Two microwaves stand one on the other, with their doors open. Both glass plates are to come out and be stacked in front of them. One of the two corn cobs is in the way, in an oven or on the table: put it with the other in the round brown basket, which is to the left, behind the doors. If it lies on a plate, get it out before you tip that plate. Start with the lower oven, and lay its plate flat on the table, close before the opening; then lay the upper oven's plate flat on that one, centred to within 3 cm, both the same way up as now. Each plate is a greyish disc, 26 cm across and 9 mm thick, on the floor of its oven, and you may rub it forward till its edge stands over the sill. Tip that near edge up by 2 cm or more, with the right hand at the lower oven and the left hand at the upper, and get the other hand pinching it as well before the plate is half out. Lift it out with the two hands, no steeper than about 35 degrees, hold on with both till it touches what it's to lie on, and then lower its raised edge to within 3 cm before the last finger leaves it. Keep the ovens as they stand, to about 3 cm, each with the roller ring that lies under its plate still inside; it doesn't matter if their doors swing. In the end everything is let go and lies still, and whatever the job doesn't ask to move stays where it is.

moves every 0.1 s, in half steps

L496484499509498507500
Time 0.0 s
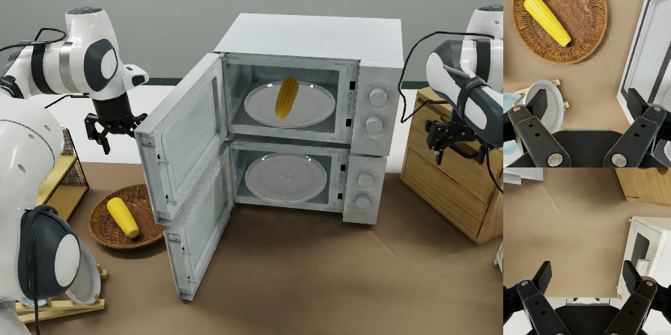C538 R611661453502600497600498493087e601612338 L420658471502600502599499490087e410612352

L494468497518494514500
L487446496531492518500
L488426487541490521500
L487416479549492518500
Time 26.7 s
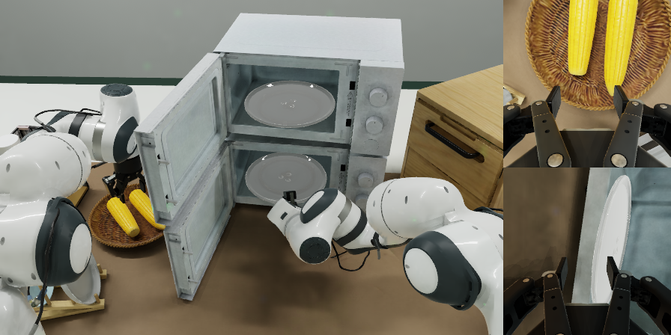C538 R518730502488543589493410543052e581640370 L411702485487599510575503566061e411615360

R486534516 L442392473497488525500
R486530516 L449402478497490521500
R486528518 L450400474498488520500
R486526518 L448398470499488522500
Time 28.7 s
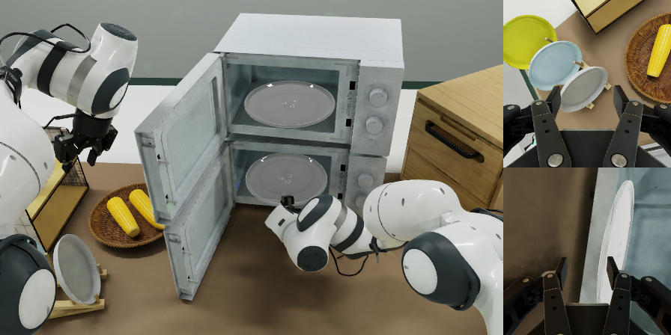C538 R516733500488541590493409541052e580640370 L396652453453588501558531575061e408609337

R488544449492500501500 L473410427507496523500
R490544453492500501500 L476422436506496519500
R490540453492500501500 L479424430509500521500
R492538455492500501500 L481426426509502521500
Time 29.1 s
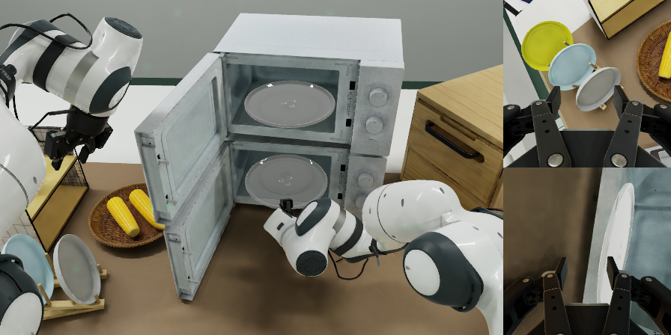C538 R515733496488541590493409541052e580638369 L396643445446584503556534575061e407608329

R492536453492500501500 L481424416511504525500
R493534457492500503500 L483432428511502521500
R493532459492500503500 L484434423513506521500
R493530461494500503500 L488436419513510523500
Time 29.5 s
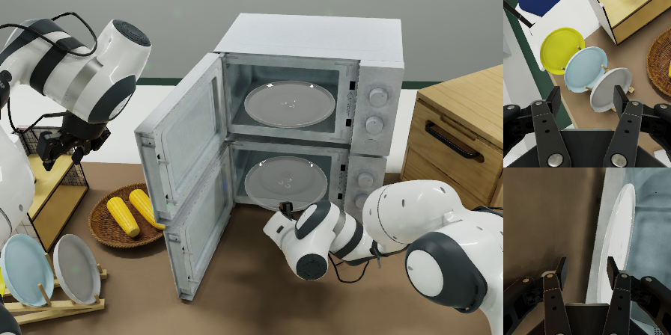C538 R515733493488542590493409541052e580637367 L397636435439579508557536574061e405609319

R491528461494500501500 L491436410513512527500
R492528467 L489444425511510521500
R493522473 L492448422513516523500
R496514480494502503500 L494450420513520525500
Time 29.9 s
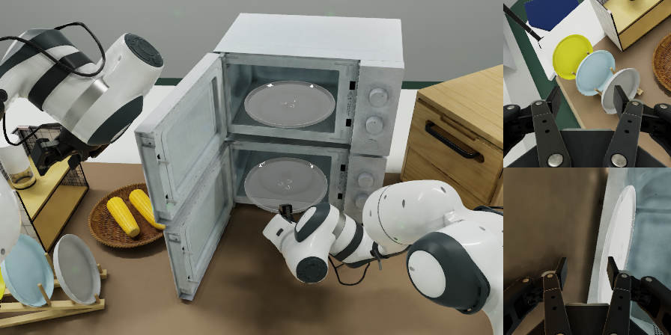C538 R515733491487542590492409542052e580635366 L400631424433572516559538571061e402611307

R496510484494502503500 L494452422513524525500
R497496492494502503500 L502454415515532526500
R498482500494502503500 L507456412516538528500
R498484500494502503500 L500464434515530522500
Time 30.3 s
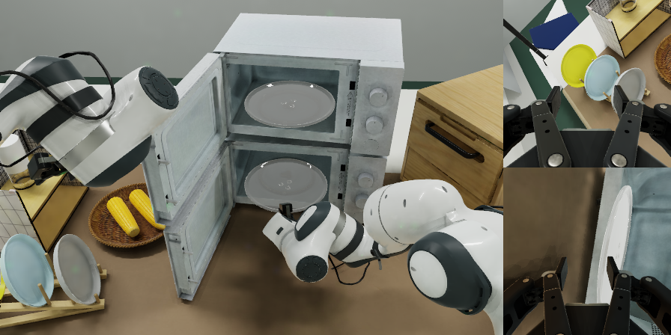C538 R515731491488542590493409542052e580635366 L404628412428563529564542565061e397617294

R506484501 L503472439515536522500
R512488502 L507478445515540522500
R528494501 L516484448515548522500
R540500497 L521486445515552522500
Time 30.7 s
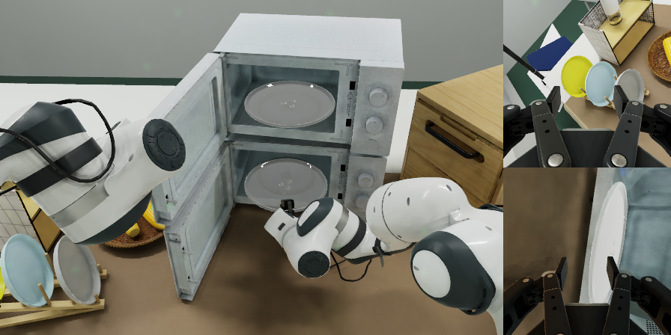C538 R516729491488542590494409542052e581633365 L409628404430554546571546554061e388626283

R549504492498500500495 L522492451515556520500
R553504489498498500495 L521496459514556518500
R553502487498498502494 L524500469512558517500
R551500486 L528504478512558517500
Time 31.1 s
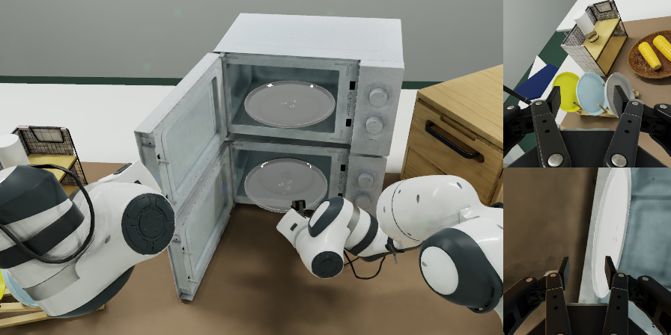C538 R525729491488542590493409542047e584631364 L416631398441547566579550535061e374638276

R539498487 L533506488512558515500
R527498487 L537508493510558515500
R511500489 L544508501508560515500
R501500492 L547508506508560513500
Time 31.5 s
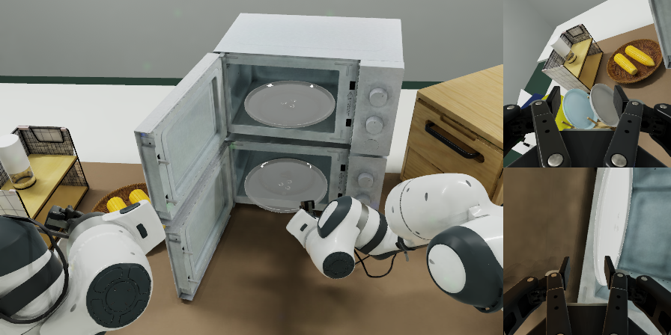C538 R530729490488542590493409542046e586630363 L424635396459541581582556514061e360649276

R495502493 L554508513508560513500
R495500495 L561510519505560511500
R494500497 L569510524506560513500
R494500497 L576510527504560514500
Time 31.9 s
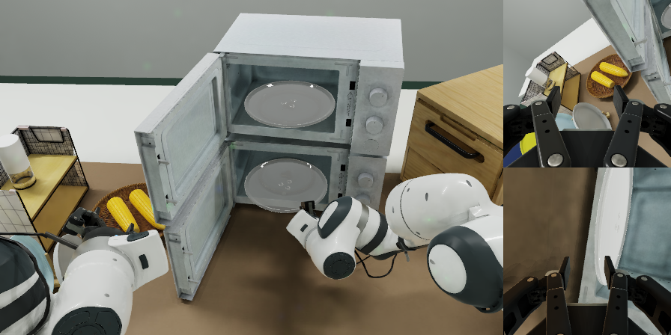C538 R530729490488543590493410542046e586629362 L435640398481538591579561491061e349656283

R496500497 L580510530504556514500
L583510532504554514500e442506588
L566502528503542512500e455500578
L566502530503540512500
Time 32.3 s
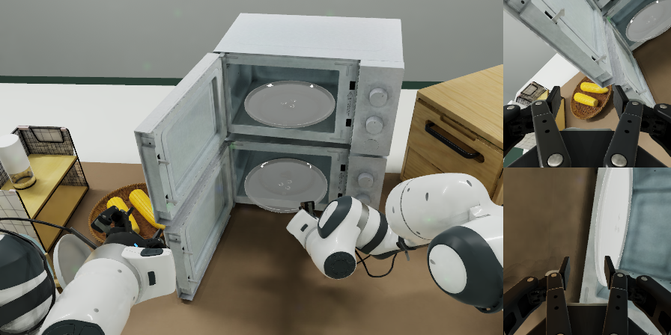C538 R529729489487543589494410543046e586629362 L446645402501536593571566473061e343658291

L571504534501540512500
L571504537501538512500
L574512543499534512500
L577516549498532514500
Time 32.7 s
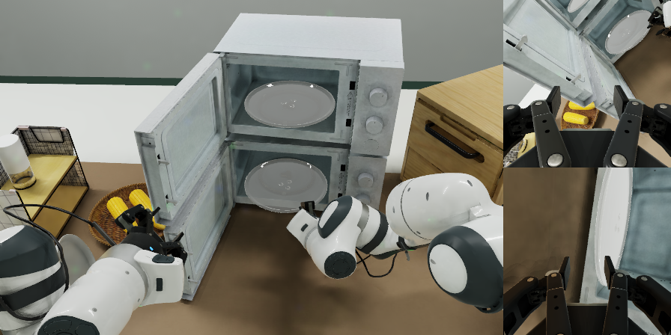C538 R529729489487543589494410543046e586629362 L457650406516537591561569461061e341655298

L581520552498532514500
L560508545499524512500
L557514549498520512500
L557516555498518512500
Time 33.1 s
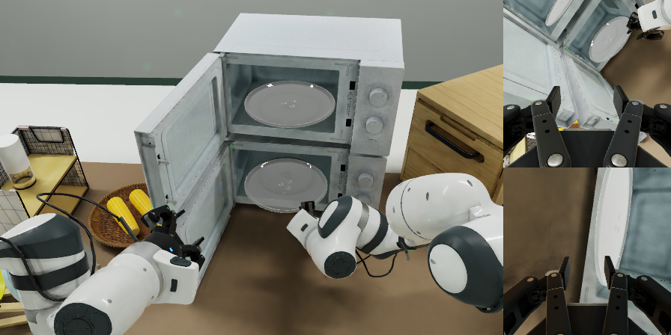C538 R529729489487543589494410543046e586629362 L466657410525540588552571453061e342648304

L562522565498518514500
L550510560498514512500
L551514566498512512500
L551518572498510512500
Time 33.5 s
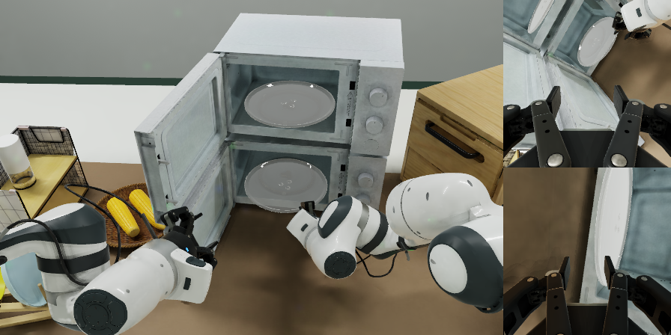C538 R529729489487543589494410543046e586629362 L472664414530544585544573447061e347640309

L554528580498510514500
L545516571499506510500
L546522575499502512500
L544524581501500512500
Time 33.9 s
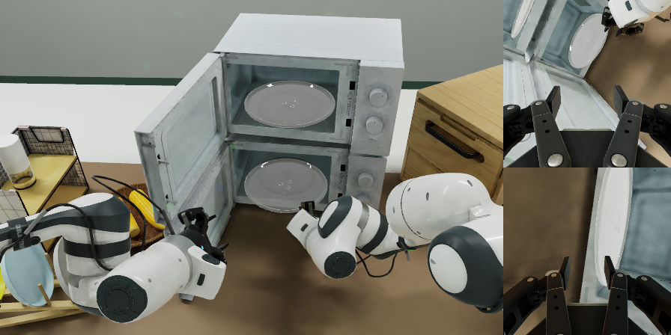C538 R529729489487543589494410543046e586629362 L477672420530548582536574443061e354630315

L547534589500500514500
L540522580501500510500
L541524584503498512500
L539526590506496513500
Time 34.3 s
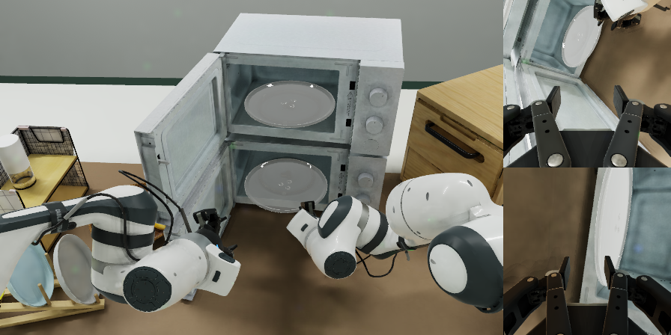C538 R529729489487543589494410543046e586629362 L481680427527552581531575442061e364622322

L540532598506496515500
L537522586505496511500
L538522592510494513500
L537522600512494515500
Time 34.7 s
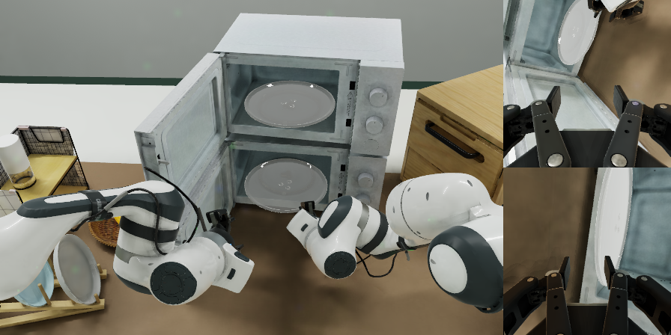C538 R529729489487543589494410543046e586629362 L484688435522554582526577442061e376615328

L538528608514494516500
L534518595512496513500
L537516600516496514500
L536514608520496516500
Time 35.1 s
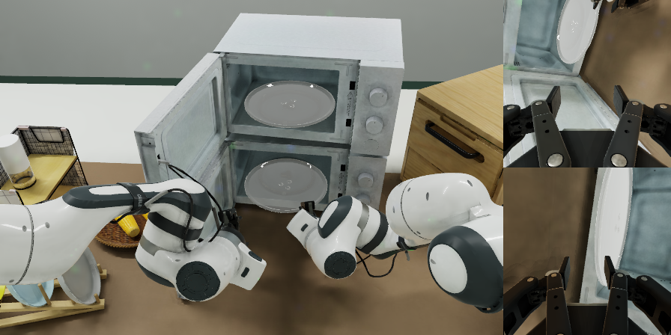C538 R529729489487543589494410543046e586629362 L487694442516553583521580445061e388611333

L537516618523494519500
L533508603520496516500
L536506608524496517500
L536502614526498517500
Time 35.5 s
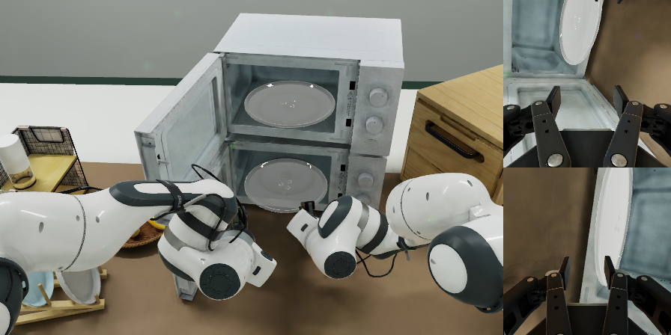C538 R529729489487543589494410543046e586629362 L490701453510549587514586450061e405609339

L536502627531498518500
L530494609526498515500
L532494613528500517500
L530490613530502516500
